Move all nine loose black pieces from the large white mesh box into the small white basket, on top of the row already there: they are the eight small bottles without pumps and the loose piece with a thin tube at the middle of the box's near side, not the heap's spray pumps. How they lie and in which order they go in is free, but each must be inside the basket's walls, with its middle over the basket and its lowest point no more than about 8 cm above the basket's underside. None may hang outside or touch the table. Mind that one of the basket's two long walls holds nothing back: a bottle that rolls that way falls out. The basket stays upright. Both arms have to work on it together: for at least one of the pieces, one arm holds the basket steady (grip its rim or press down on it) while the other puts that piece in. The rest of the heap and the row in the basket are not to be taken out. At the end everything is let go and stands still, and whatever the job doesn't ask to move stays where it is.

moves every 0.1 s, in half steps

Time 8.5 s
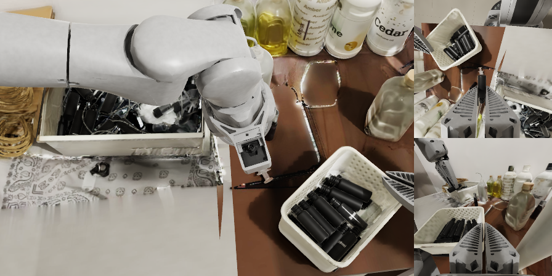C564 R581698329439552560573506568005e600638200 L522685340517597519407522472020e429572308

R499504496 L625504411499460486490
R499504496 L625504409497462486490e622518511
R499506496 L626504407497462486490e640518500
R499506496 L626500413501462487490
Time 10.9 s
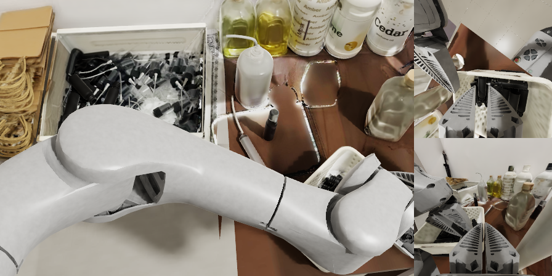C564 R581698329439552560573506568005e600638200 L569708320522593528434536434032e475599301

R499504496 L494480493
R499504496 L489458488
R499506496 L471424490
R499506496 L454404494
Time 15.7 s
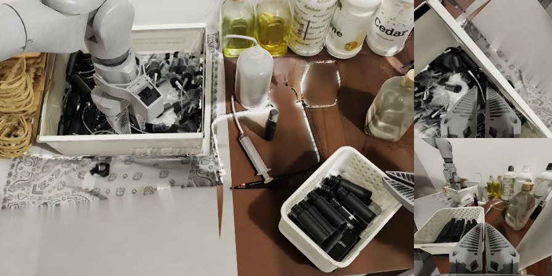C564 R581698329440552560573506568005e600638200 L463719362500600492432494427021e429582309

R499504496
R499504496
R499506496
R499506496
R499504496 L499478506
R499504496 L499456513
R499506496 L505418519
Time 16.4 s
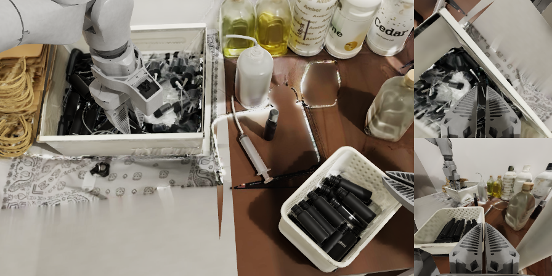C564 R581698329440552560573506568005e600638200 L463714363500600492432494427021e428579309

R499506496 L511392522
R499504496 L541382507507502494490
R499504496 L563382487508502492490
R499506496 L588406463510500491490e489412478
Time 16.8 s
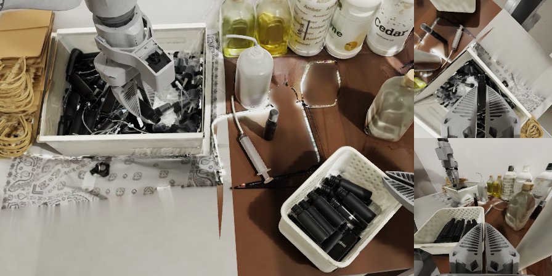C564 R581698329440552560573506568005e600638200 L473693361504600494431499427021e425565306

R499506496 L606430451511500493490e504424481
R499504496 L615460438511502493490
R499504496 L626482432510504491490
R499506496 L624498424510504491490
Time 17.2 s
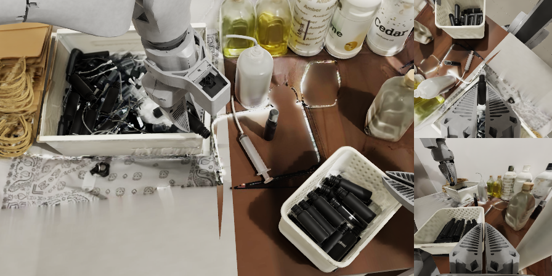C564 R581698329440552560573506568005e600638200 L497686349511599502431509428021e428556304

R499506496 L626500424511502493490
R499504496 L624500422509502494490
R499504496 L625502420508504492490e555524516
R499506496 L625506418508504492490e559536517
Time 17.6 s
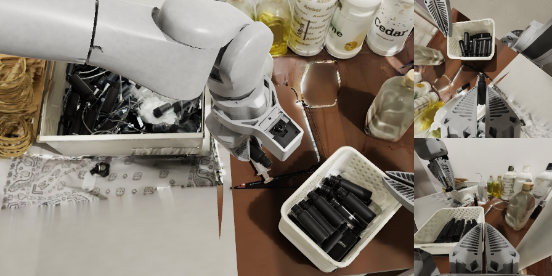C564 R581698329440552560573506568005e600638200 L523684335517598509431518430021e439557306

R499506496 L624510416506502492490
R499504496 L626508413507502494490
R499504496 L628506413507504494490
R499506496 L622526423506504492490
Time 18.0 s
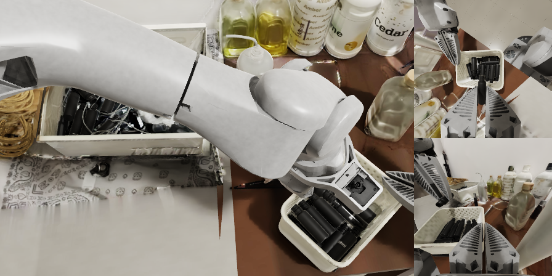C564 R581698329440552560573506568005e600638200 L548685320522596514431526433021e455564307

R499506496 L612546433506504492490e593574493
R499504496 L575572460e569580494
R499504496 L545588481
R499504496 L522582497
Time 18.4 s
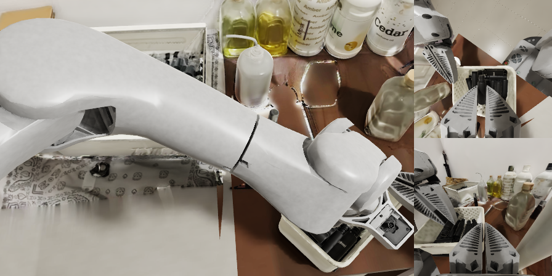C564 R581698329440552560573506568005e600638200 L560699314524596516431529434021e468577306

R499506496 L520562497
R499506496 L517544504
R499504496 L518534508
R499504496 L524516515
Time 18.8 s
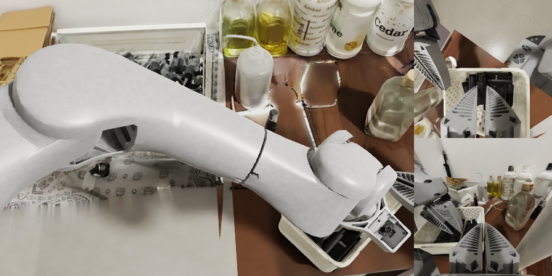C564 R581698329440552560573506568005e600638200 L563708316524596516431528434021e471583305

R499506496 L529506520e515524492
R499506496 L528500522e513522493
R499504496 L526502515
R499504496 L518500508500500500514
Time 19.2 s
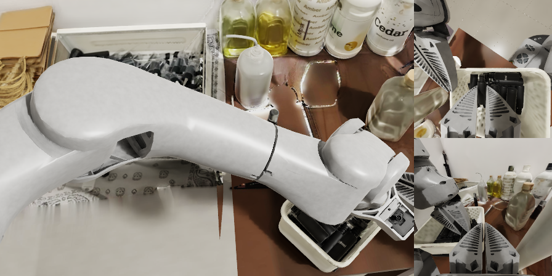C564 R581698329440552560573506568005e600638200 L568709320524596516431528434022e474586304

R499506496 L511498502500500500513
R499506496 L504498499500500498510e496512501
R499504496 Le493512504
R499504496
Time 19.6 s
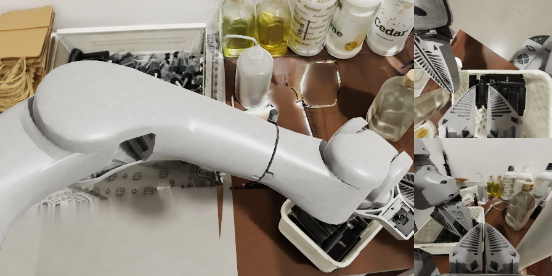C564 R581698329440552560573506568005e600638200 L569708320525596515431529434032e474587304

R499506496
R499506496
R499504496
R499504496
R499506496
R499506496
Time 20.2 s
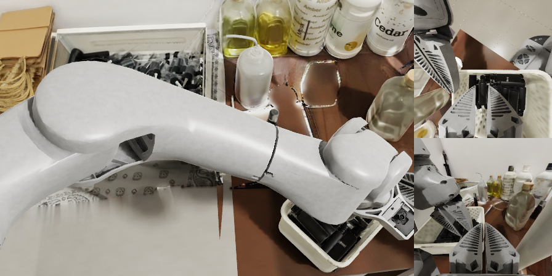C564 R581698329440552560573506568005e600638200 L569708320525596515431529434032e473587304

R499504496 L495478497
R499504496 L488458493
R499506496 L467426499
R499506496 L450406505
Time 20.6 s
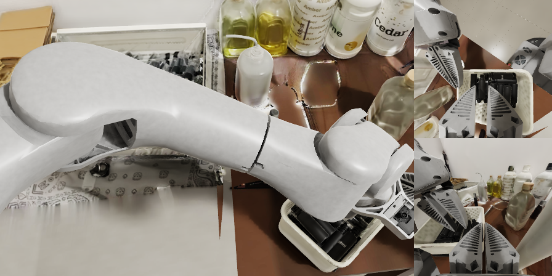C564 R581698329440552560573506568005e600638200 L565698318526596515431529434032e468581306

R499504496 L415416530503516505500
R499504496 L385438545504532509500e386430520
R499506496 L366464562504544509500e372442513
R499506496 L361488563502548510500
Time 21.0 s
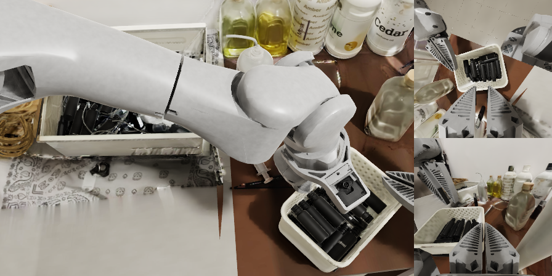C564 R581698329440552560573506568005e600638200 L543688325523597510415525453032e448569309

R499504496 L357494564503550512500
R499504496 L361492563503550512500
R499506496 L361492563502550510500
R499506496 L361494563502550510500e428490484
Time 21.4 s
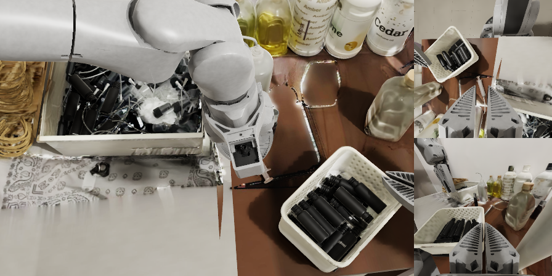C564 R581698329440552560573506568005e600638200 L516688337518598505403519488032e431563307

R499504496 L358494562503550512500
R499504496 L357498558501550512500
R499504496 L361498555500550510500
R499506496 L361500555501550512500
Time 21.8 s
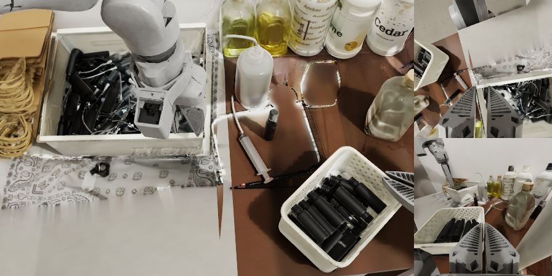C564 R581698329440552560573506568005e600638200 L488688349511599502403510524032e423563305

R499506496 L362514550501548512500e484532504
R499504496 L369526545498548511500e485546506
R499504496 L378548530496542511500
R499504496 L386556522494538510500
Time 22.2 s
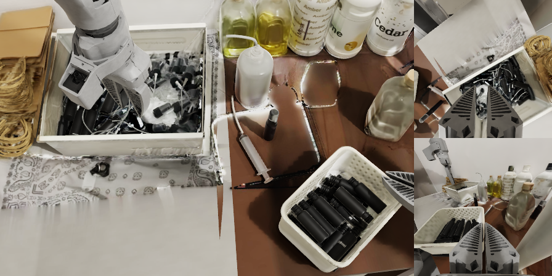C564 R581698329440552560573506568005e600638200 L464692361504600502415503553032e421569306

R499506496 L405558516494532508500
R499506496 L410552519496530507500
R499504496 L428542517497524507500
R499504496 L445532513499520504500e519482504
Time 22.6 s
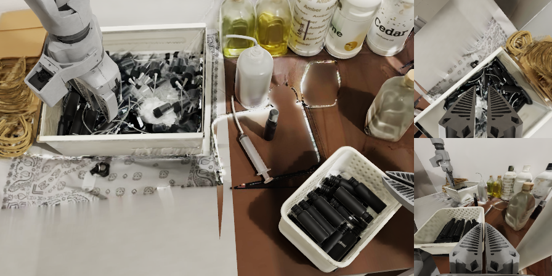C564 R581698329440552560573506568005e600638200 L449702363500600499425500566032e421573306

R499506496 L479510509500510500500e517478502
R499506496 L506486515
R499504496 L506492507
R499504496 L500496502
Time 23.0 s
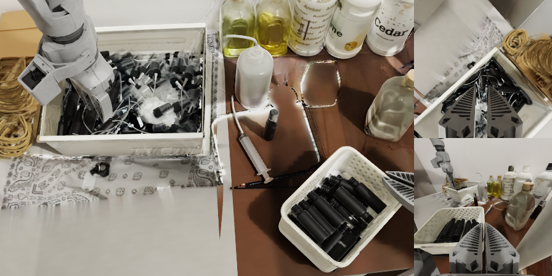C564 R581698329440552560573506568005e600638200 L448702365500600500427500568032e423570307

R499506496
R499506496
R499504496
R499504496
R499506496
R499506496 L502520500
R499504496 L502542500
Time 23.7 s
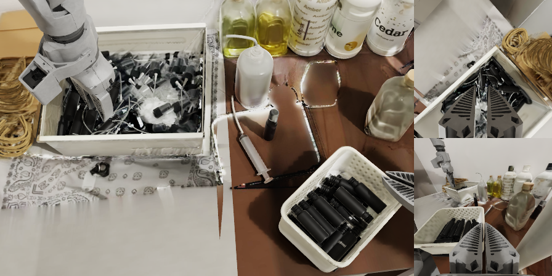C564 R581698329440552560573506568005e600638200 L448704365500600500427500568032e423571307

R499504496 L501564498
R499504496 L501576498e532536513
R499506496 L501566498e533530511
R499506496 L507544504
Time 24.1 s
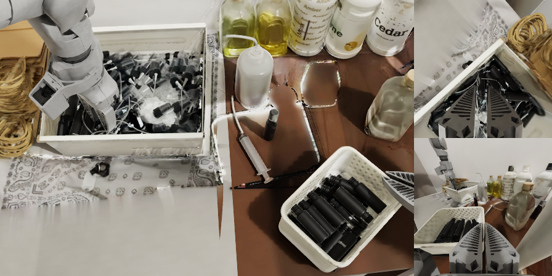C564 R581698329440552560573506568005e600638200 L448716365500600500427500568032e428577309

R499504496 L506534501
R499504496 L501532496
R499504496 L501520498500498502480
R499506496 L501510498500498502480
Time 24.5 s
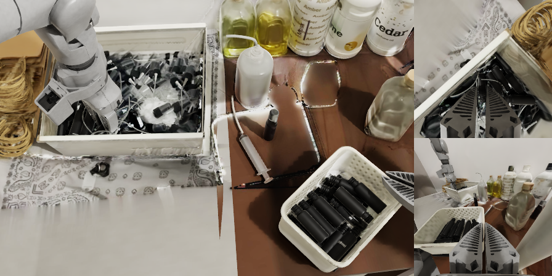C564 R581698329440552560573506568005e600638200 L448720366499600501426499568022e429580309

R499506496 L503504495498500500490
R499504496 L501502494498500499491e509496502
R499504496 L497502497498500500491
R499504496 L500498502500500500491
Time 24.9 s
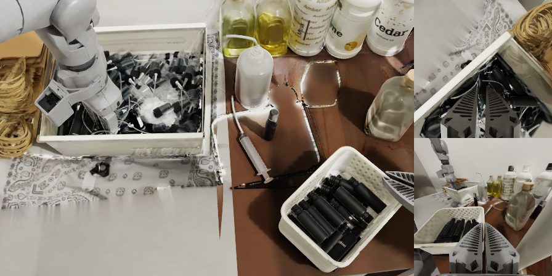C564 R581698329440552560573506568005e600638200 L448721365500600500426500568021e430580309

R499506496
R499506496
R499504496
R499504496
R499504496
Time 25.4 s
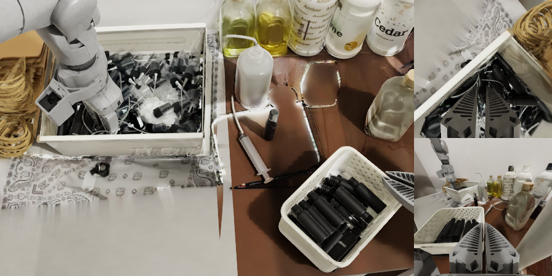C564 R581698329440552560573506568005e600638200 L448721365499600500427500568021e431580309

R499506496
R499506496
R499504496
R499504496
R499504496
R499506496 L503478505
R499506496 L505454511
